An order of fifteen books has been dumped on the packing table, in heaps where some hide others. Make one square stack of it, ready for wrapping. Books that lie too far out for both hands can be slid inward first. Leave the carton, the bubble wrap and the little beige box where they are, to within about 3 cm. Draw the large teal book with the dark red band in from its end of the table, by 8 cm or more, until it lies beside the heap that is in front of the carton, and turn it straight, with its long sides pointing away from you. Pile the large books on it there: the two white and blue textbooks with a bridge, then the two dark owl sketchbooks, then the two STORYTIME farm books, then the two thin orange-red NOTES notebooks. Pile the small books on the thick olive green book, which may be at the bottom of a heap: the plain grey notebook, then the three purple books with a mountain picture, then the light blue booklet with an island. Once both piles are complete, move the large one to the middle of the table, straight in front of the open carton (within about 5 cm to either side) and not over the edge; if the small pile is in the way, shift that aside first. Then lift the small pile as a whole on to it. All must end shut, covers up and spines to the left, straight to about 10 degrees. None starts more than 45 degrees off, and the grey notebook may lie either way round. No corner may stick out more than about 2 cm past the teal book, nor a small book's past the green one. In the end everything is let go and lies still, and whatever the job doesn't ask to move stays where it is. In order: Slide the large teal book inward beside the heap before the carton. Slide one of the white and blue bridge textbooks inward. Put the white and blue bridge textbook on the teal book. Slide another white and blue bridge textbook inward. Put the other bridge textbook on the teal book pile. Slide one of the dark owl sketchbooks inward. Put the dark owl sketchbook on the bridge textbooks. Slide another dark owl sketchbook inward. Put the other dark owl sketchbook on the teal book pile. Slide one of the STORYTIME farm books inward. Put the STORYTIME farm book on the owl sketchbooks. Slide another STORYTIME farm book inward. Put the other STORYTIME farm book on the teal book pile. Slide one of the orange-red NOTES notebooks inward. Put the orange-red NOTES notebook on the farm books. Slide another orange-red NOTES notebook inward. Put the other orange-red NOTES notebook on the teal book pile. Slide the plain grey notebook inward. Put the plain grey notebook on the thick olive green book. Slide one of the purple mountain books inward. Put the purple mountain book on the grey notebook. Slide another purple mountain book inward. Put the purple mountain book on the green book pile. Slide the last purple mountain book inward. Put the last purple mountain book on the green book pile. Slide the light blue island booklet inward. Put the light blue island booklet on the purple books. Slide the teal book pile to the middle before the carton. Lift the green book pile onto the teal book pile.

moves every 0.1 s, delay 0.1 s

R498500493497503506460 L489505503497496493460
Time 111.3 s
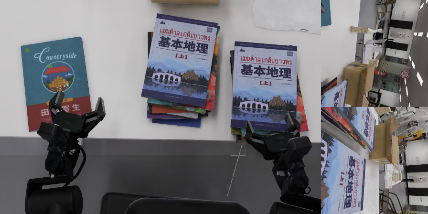C577 R574761307477529593597510521107e565709181 L451750321522510597596483480107e447711191

R495500487494506513460 L478509506495492486460
R490500485493507515460e502492483 L472508509495491485460e486501506
R487501486493506515460e503492484 L472509509495491485460e480501507
R484501487493506515465 L475511508494492485464
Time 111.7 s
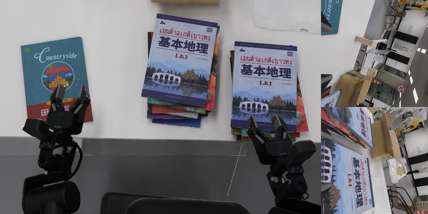C577 R572761304480531593596526512066e564708177 L444753323514513598593465491066e446712192

R484501489493507515476 L477511508494492484477
R483501491494507515491e501494490 L472509509494491485491e484501508
R483502492494506514500e504495492 L471508509494490485500e479500509
R482503492493505514500 L475510509494492486500
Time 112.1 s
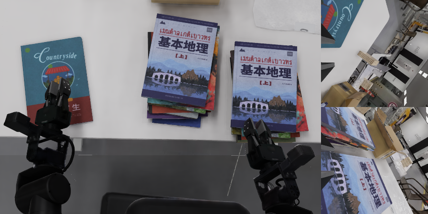C577 R565762299482535592586550498031e563705172 L431759327504522597581442510030e440712196

R483503493493506515500 L476511509495492485500
R483503494493507515500e501497496 L471509509495491485500e483500512
R483504494493507515500e504498497 L471509508494491485500e478498512
R482505495494506515500 L474509509494492486500
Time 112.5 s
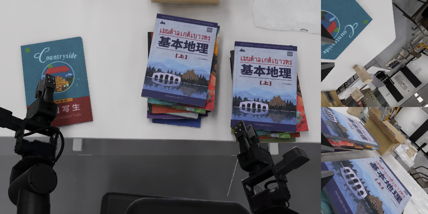C577 R559764297483540590572568484031e562704170 L421764330498531595562426526030e435713201

R483505496494506515500 L474510509494491485500
R483507496493507515500e501500500 L471509509495491485500e485499516
R484510495493506515500e504501501 L470508509495491485500e482498516
R484512496493506515500 L472509509494491486500
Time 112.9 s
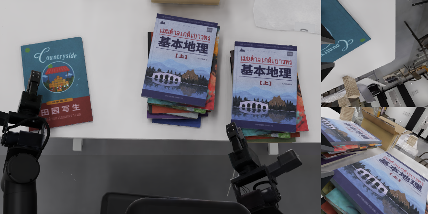C577 R553765296483543589555579472031e562704170 L412768333494540592542418538030e431713206

R487512498493507514500 L473509510494491485500
R488511499494506514500e503503505 L473508509495492486500
R492510500495505511500e508503505 L475505508496493489500
R495510500496503508500 L481504506497494491500e488497513
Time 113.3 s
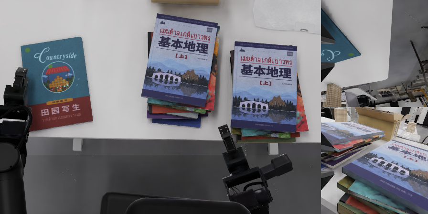C577 R547771295481547586531586460031e562705171 L401773337494551586516416552030e427713214

R496505500498501505500 L489501504499496495500e489497507
R498505500498502504500 L492503503498498497500
R499505501498503505500e516502504 L493505503498498495500
R499505500498502505500e522502505 L491502503498497495500
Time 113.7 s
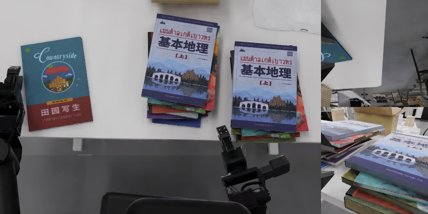C577 R546773295480548585521587456031e563705172 L396775338494555583506417555030e424712217

R497505499498500503500 L491501503498497496500
R497505500498501503500 L492501503499498496500
R498505501498502503500e514502506 L491502503499498496500
R499504501498502504500e519502507 L491502502499497496500
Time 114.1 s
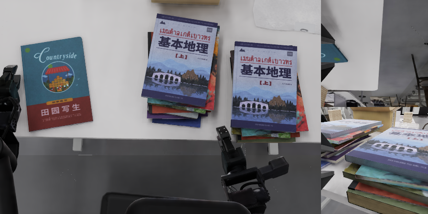C577 R546775295480549585515587453031e568706174 L393776339495557582499418557030e423712220

R497503500 L494500502499498498500
R498501500 L497500501
Re506500502
Re506500502
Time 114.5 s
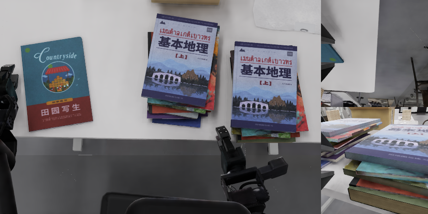C577 R546776295479550584512587452031e572706175 L392776340494559581495419558030e423711222

hold
hold
hold
R500505501 L500505500
R500510501 L500509501
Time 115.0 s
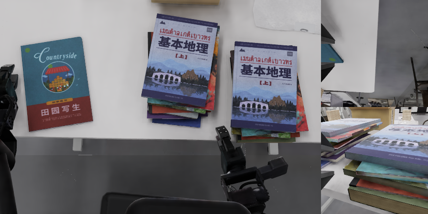C577 R545776295479550584513587452031e574706176 L391777340494558581495419558030e423711222

R501510501e513502509 L501510501
R500508501e516502510 L502508501
R499508500 L502507501
R499508500 L502507501
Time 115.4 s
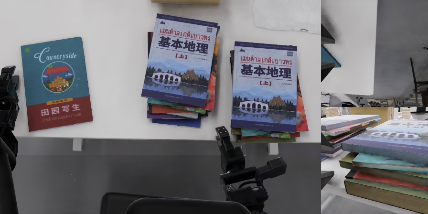C577 R546780295479550584512587452031e577707178 L391780340494559581495419558030e423711224

R500507500 L502507501
R500505501e510501508 L502506501
R500503500e510500506 L502503501
R500503498 L502501501
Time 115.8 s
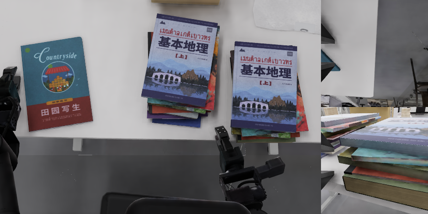C577 R546782296479549584512587452031e578708180 L391782340494558581495419558030e423711226

R500503498 L502501500
R500503498 L502501500
R501503498
R501503498
R501503498
R501502498
R501502498
R501502498
R501502498
R500502498
R500502498
R501491498 L501498500
R500480498 L502496500
R501475508501501500500 L504496501
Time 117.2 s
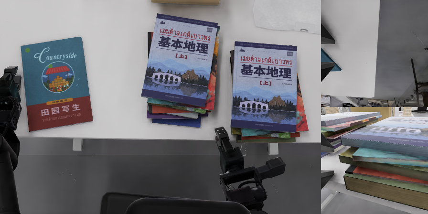C577 R546781295479551583513586451030e580707180 L392782341494559581496419559029e423711226

R501477516502503500500 L505498502
R501478520502503501500 L508499503501501500500
R499477521502503501500e505504511 L511499504
R500477523502503500500e506504513 L518498506501504500500
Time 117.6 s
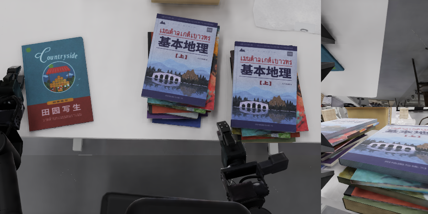C577 R547774299482551584511586450030e580707180 L395782341495559581496419559029e424712225

R496478522502502500500 L525498507500506500500
R495479522502503501500 L529498507500507500500
R494480523502503501500 L532498507501507499500
R494481523503503501500e498506516 L535498506501508499500
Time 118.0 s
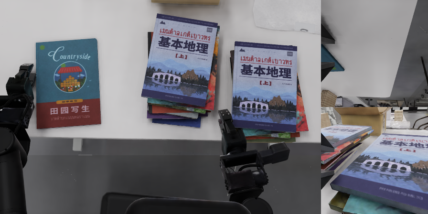C577 R546768306485552584510585449030e580709185 L405782343501559581501419559029e425712225

R494482522503503501500e500506518 L535498506501508500500e500500498
R493487515 L524499504500505500500
R492487516502502501500 L518499502500504500500
R491488519501503501500 L516498502501504500500
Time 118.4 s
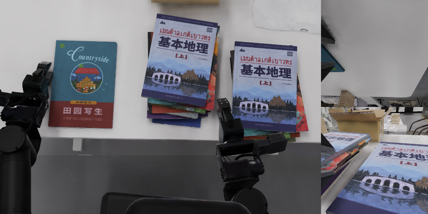C577 R545764313488551585507586450030e579711190 L417782344509559580506419558029e426713225

R492489515e500504516 L512498501
R493492513502502500500e503503517 L505499501
R491494513
R489492513
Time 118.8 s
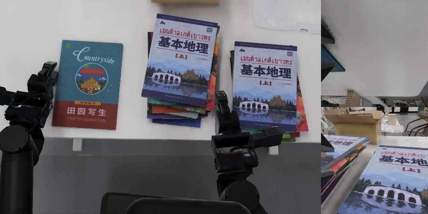C577 R543762318491551586506586450030e578713195 L421782344512558580508419558029e426713224

R493493511501501501500 Le494498499
R496494507 L498496501e493497498
R498495504e508500509 L495494500
R499495503e511499510 L495493500
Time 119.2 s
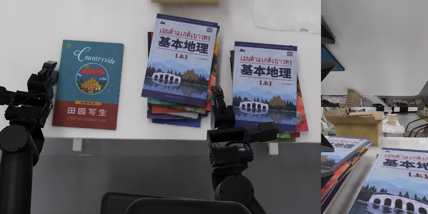C577 R540761321492551586505586449030e576714198 L421781345512558580508419558029e425712224

R498494504 L493492500
R498494503 L493493500
R499495502 L494495500
R499496501 L497498500
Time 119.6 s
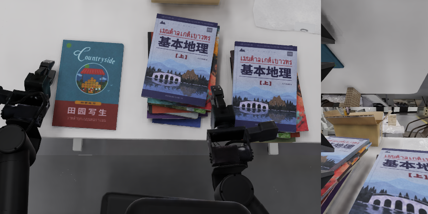C577 R540761321492551586505586450030e579713200 L419779344512558580508419558029e424712224

R499498501 L498498501
L498498501
L498498501
L498499500
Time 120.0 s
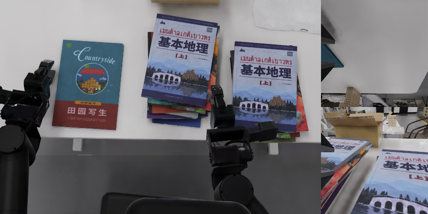C577 R540760321492550586505587450030e579713200 L419779344512558580508419558029e424712223

hold
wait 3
R501500500500500500507 L514496498500502500507
R501500500500500500507 L529492495501503500507
R500500500500500500505 L538492493501504499505
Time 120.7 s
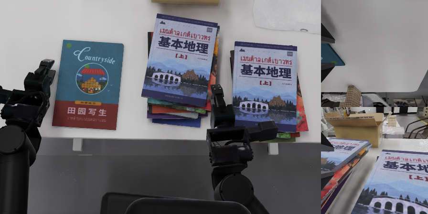C577 R540760321492550586505587450032e579713200 L420778344512558581508419557031e424712223

L526497494500503499500
Re507499505 L524496495501503500500
Re508499506 L530493495501504500500
L539493493501505499500
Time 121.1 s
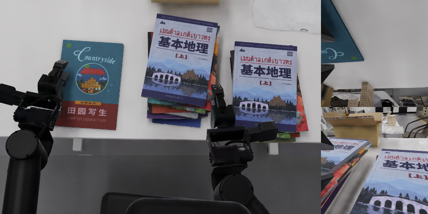C577 R540761321492550586504586450036e580713201 L431774342516557581511418555036e427713218

L525495495501503499500e498499493
R500500499 L525496494501503499500e497498493
L530493494501504501500
L538492493501505499500
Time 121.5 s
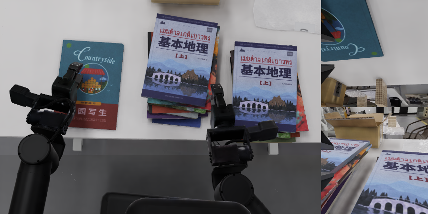C577 R540760321491550586505587450036e581713201 L442772340520555581513417554036e428713215

Re507499506 L526495495501503499500
Re507499507 L524495495501503500500
L531493495501503499500e499499496
L538491494501504499500e499499497
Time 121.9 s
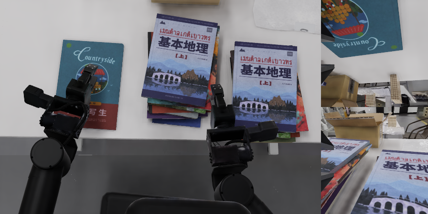C577 R540760321492550586505587450036e583713203 L456768337525553581515415551036e431714212

L526495494500504500500
L525495495501504500500
L530493494501504500500
L536492493501504499500
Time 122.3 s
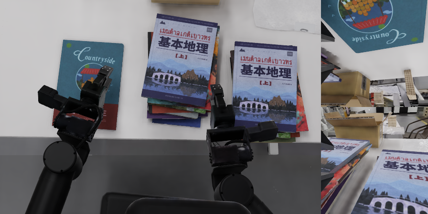C577 R540760321491550586505587450036e583713203 L467765335529552580518415549036e431714211

L525494496e497499501
Re505499505 L521495496501502499500e494499503
Re505499505 L520495497501504500500
L520495498501503500500
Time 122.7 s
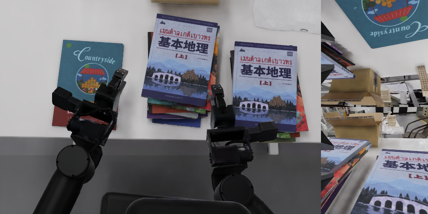C577 R540760321492550586505587450036e584713203 L477763332532551580519414548036e431714211

L515495499
L513496498500501499500
L510497499e493499504
L509498499501501500500e492498506
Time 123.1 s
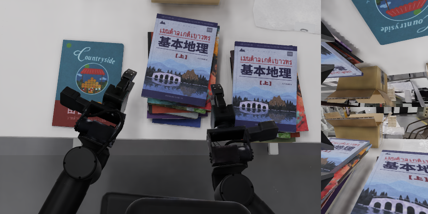C577 R540760321492550586505587450036e584713204 L482762331534551579519414547036e433714211

L509497499
L509497499501502500500
L508497500
L506498500
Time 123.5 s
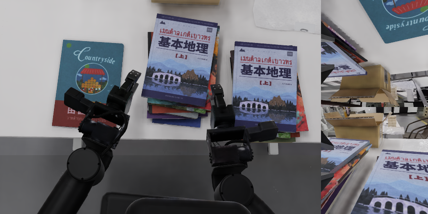C577 R540760321492550586505587450036e584713204 L485761330535550579520413546036e431714212

L504498501
L502499501e496499504
Le495499503
hold
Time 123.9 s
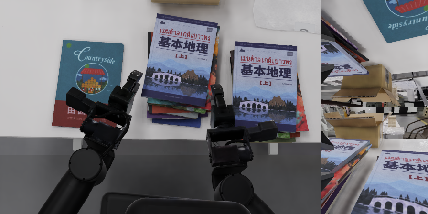C577 R540760321492550586505587450036e584713204 L486761330535550579520413546036e431714212

hold
hold
hold
hold
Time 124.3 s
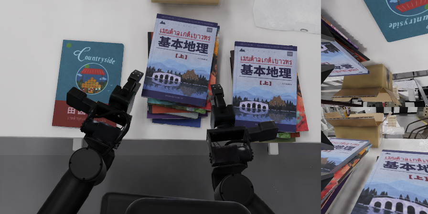C577 R540760321492550586505587450036e584713204 L487761330536550579520413545036e430714213

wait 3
R500511500 L500511499
R500523501 L499521499
R496518500 L503517497
R492505501 L509505498
